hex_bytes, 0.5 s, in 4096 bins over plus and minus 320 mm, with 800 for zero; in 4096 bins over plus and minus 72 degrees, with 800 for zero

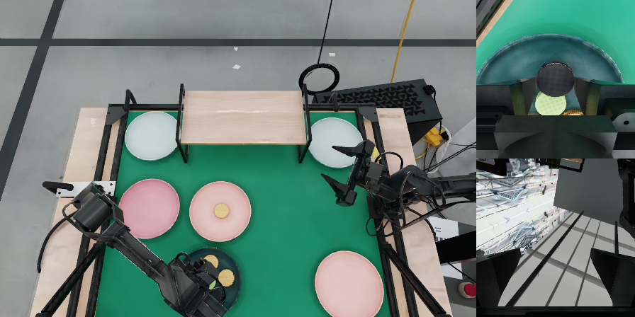R 247 782 338, -91 -18 38, -41 17 -90, 80. L -129 972 18, -2 100 1, -70 -2 72, 42. Camera 1018, 0 91 41, 100 0 0

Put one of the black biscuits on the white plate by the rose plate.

80080080080080080000053FB2B73B7887A77F5A6E
